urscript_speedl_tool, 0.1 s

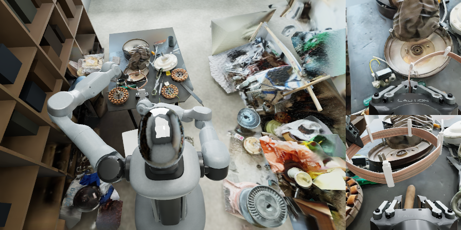R -237 1165 822, -20 58 79, 98 10 17, 32. L -334 1068 870, 5 87 50, 99 1 -12, 3. Camera 1177, 0 88 48, 100 0 0

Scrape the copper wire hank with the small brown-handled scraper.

speedl(in_tool([-0.001, 0.000, 0.005, 0.00, 0.00, 0.00]), a=5) # right
rq_move(255) # right
speedl(in_tool([0.000, 0.000, 0.000, 0.00, 0.00, 0.00]), a=5) # left
rq_move(255) # left
